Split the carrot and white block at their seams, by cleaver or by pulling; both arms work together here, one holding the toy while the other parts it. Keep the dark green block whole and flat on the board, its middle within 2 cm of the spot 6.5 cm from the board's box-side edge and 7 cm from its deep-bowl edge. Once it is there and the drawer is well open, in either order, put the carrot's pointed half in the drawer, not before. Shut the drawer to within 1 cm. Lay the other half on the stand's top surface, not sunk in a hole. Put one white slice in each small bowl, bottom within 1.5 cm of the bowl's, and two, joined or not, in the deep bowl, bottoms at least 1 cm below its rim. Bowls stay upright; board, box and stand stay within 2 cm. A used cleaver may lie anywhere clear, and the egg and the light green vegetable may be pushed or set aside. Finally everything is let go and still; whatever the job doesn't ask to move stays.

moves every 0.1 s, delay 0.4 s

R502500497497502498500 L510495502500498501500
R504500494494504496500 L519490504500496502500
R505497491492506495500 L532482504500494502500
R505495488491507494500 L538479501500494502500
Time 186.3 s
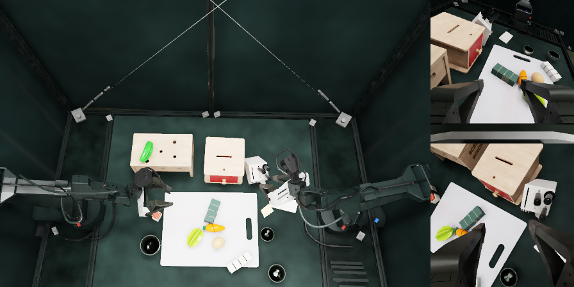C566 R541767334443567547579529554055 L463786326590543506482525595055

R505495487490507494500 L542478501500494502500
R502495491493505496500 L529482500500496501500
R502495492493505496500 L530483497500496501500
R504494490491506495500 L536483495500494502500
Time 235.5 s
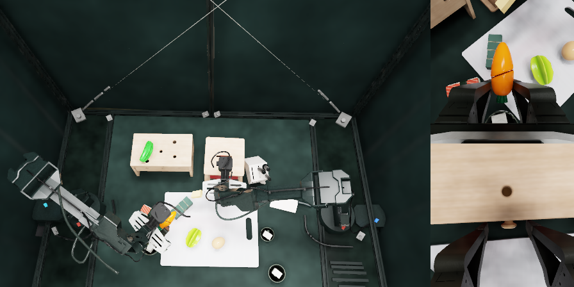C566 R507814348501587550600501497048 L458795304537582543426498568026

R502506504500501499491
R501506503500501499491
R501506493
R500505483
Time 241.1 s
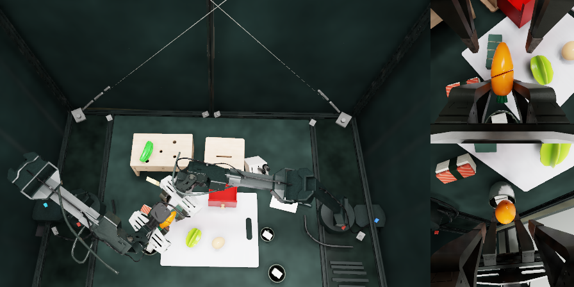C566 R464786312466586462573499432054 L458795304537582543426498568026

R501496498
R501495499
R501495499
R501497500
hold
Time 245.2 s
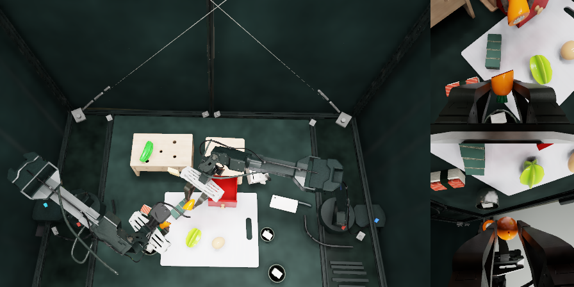C566 R481790321464577447582500443025 L458795304537582543427498568026

R515501517511492496490 L492491539495499503490
R513501516511492496490 L494492539495500503490
R513501516511492496490 L495493540495500503490
R512502513511491497490 L496493540495499503490
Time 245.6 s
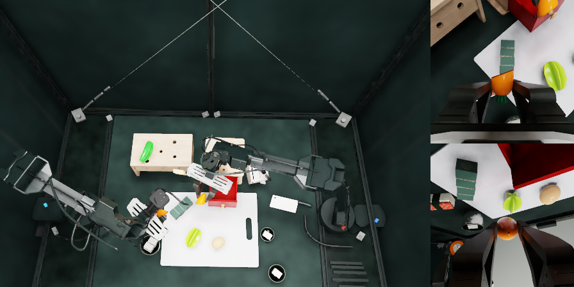C566 R490792327479587455590499456025 L455792315534585540427497568026

R512501512511491497490 L498493539494499503490
R512502511512491497490 L501492539494499502490
R513503510512491497490 L506489539495499501490
R513505510512491496490 L508489539495499501490
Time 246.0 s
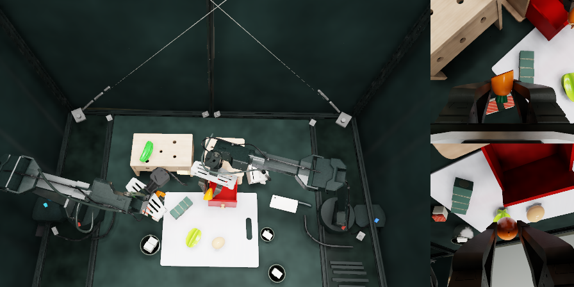C566 R495793332488593465594499465025 L452790329529589535427496569026

R514506510511491496490 L508491540495499501490
R514507510511491496490 L510491539495499501490
R512506509510493497490 L511492534496499500490
R509505508509494497490 L512492528497499500490
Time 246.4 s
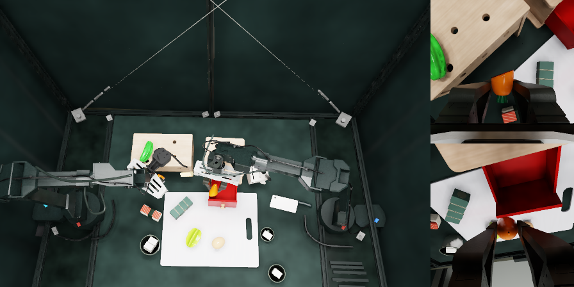C566 R500792336493597477597501476025 L451789343523593529427496569026

R507505507507495498490 L511492523
R506506506506496498490 L509493519498500499490
R504505504504498498490 L508493512
R503505503503498498490 L508493510
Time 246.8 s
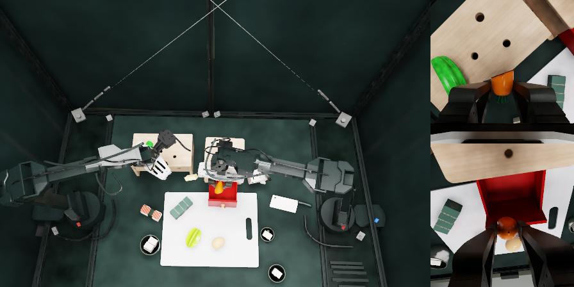C566 R504793338498599489599500486025 L452788356519595524427497568026

R503505503503498498490 L508493509499501498490
R503505503503498498490 L508493510
R502505503503498499490 L508493510
R502505503503498499490 L508494510500500498490
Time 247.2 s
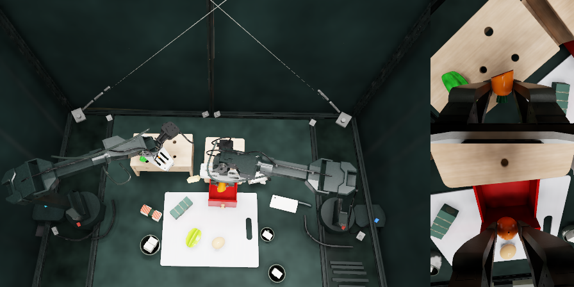C566 R506793340499600495600500491025 L453788362517596522427498568026

R502505503503498499490 L508493510
R502505503503498498490 L507493508500500499490
R501505502502499498490 L506493505
R501504501 L505493503
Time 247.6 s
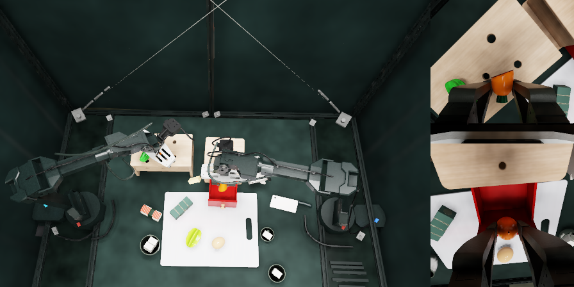C566 R507794340500600498600500493025 L454788365516597520427498568026

R500504502 L505493502501501497490
R500504502 L505493502501500497490
R500504502 L505493502
R500504501 L504494502
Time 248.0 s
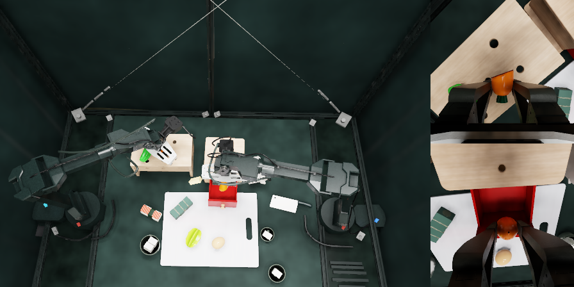C566 R507794341500600500600500495025 L455788366515597519427498568026

R500504501 L503496501
R500504500 L502498500
R500503500 L501498500
hold
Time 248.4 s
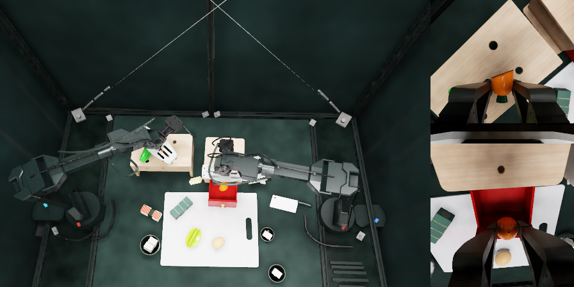C566 R507794341500600500600500495025 L456787367516597520427498568026

hold
hold
hold
R499507500 L500503500
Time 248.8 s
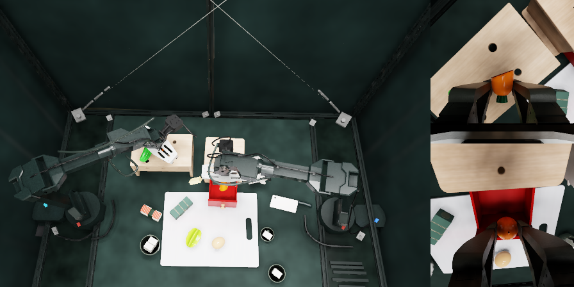C566 R507794341501600500600499495025 L456787367517596520427499568026

R499514500 L500506500
R499527500 L499511500
R499535500 L498515499
R499531500 L496516499
R499528500 L496517498
R499529499 L496517499
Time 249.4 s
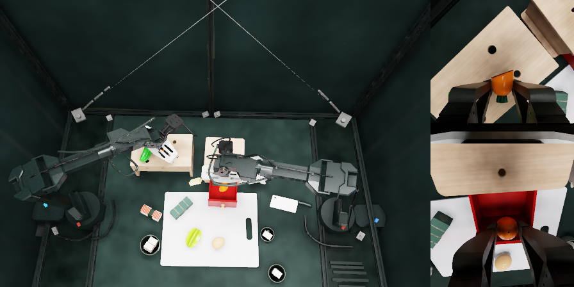C566 R507798341501600500600499495025 L457786367519596521427499568026

R500526500 L496515498
R500520500 L496512498
R500511500 L496510498
R500504500 L496509498
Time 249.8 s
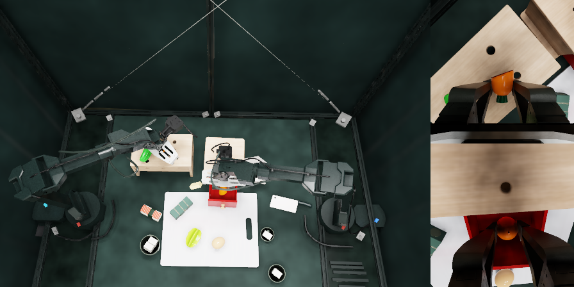C566 R507809341501600500600499495025 L457789367520596521427500568026

R500501500500500500514 L496509499499500502517
R500500500500500500513 L497507498499500502517
R500500500500500500509 L498504499499500501511
L499502500
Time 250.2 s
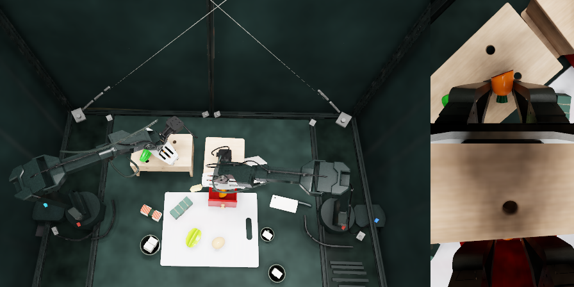C566 R507815341501600500600499495025 L457790367519596521427500568026

hold
hold
R500488500 L499492500
R500476500 L500485500
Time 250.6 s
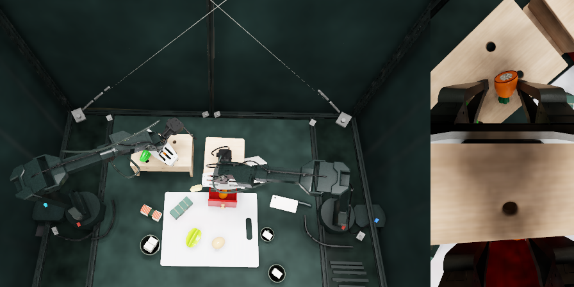C566 R507815341501600500600499495037 L456792367518596520427499568041

R498455498502500501500 L496472499
R496437495504499503500 L495459499
R494449482512499503500 L488458496502501498500
R495469470519500502500 L483462494
R494484461522499502500 L483469494501501497500
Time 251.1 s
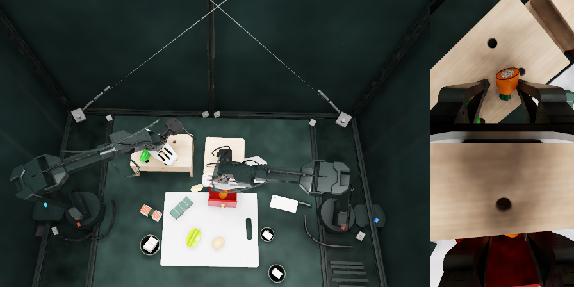C566 R508813341504600500600496495037 L455791367516597519426499568041

R495488460523498502500 L486474496502501497500
R497498471524499501500 L492482499
R499508480524499500500 L498489500
R500523493524499499500 L501492501
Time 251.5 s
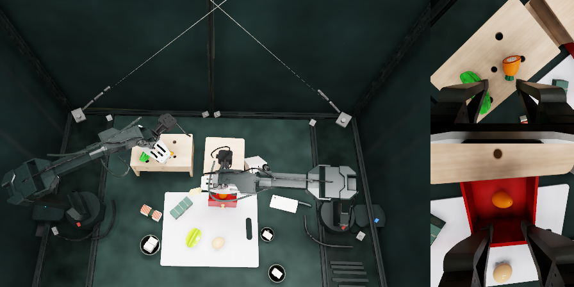C566 R507800334504599515600497494037 L450780364515597519427498568041

R500533502524500499500 L502493501
R500524520516500499500 L502493501
R502512534508500499500 L502493501
R502503539503501500500 L502494502
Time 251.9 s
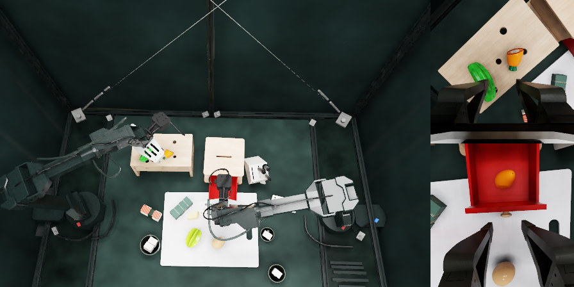C566 R506800323502592539600500496037 L447777363516597519427499568041

R503500544 L502496501
R503497546 L501498501
R502494541
R502493538501502502500
